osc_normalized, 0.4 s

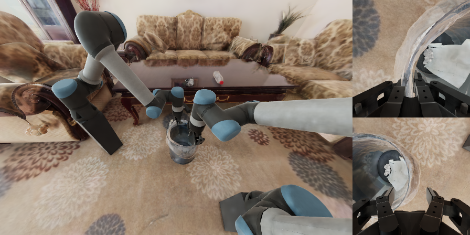R 144 -180 459, 3 4 -100, -66 -75 -5, 55. L 290 -13 347, -3 -4 -100, -66 -75 5, 5. Camera -204 -239 957, 64 31 -70, 45 -89 1

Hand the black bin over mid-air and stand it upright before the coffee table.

[-0.017, 0.008, -0.305, 0.000, 0.000, 0.000, -0.29, 0.000, 0.000, 0.000, 0.000, 0.000, 0.000, 0.99]
